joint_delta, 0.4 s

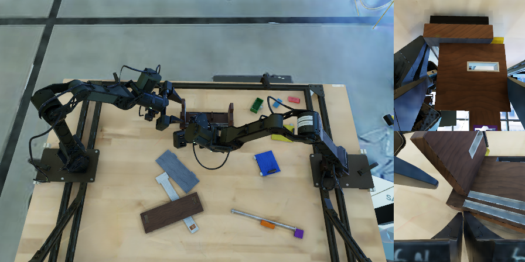R joints -6 129 77 7 28 55, 146 67 27, 55 56 -63, 40 -83 -39, 0. L joints 43 100 45 12 33 -153, 205 89 83, 0 -82 -57, 100 1 0, 79. Camera -311 15 1023, 42 1 -91, 2 -100 0

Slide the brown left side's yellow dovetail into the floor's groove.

L474480470522481479501
